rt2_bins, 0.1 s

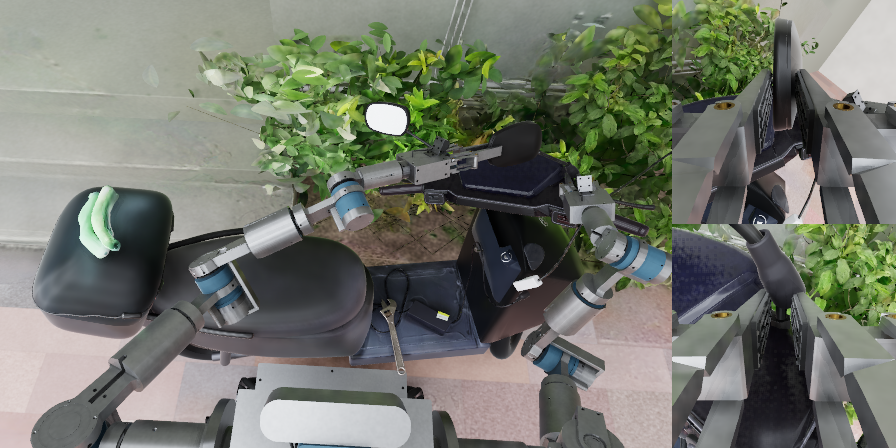R 642 -563 1105, 79 -25 -56, -5 -94 35, 14. L 621 -321 1224, 39 -91 -13, -75 -40 52, 16. Camera 18 3 1984, 47 1 -89, 5 -100 2

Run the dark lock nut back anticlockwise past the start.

0 128 127 128 135 132 142 225 128 128 128 128 128 128 222
